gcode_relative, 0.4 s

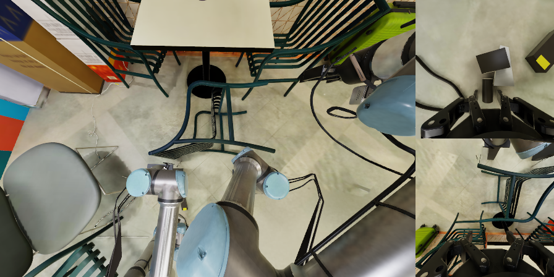R 375 -362 904, 47 1 -88, -1 100 0, 88. L -483 207 19, 5 6 -100, 86 -51 1, 52. Camera 76 -3 1250, 23 1 -97, 2 -100 -1

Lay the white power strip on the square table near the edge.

T2 G91 G1 X0.5 Y0.2 Z-3.1 A0.0 B0.0 C0.0 S51.6
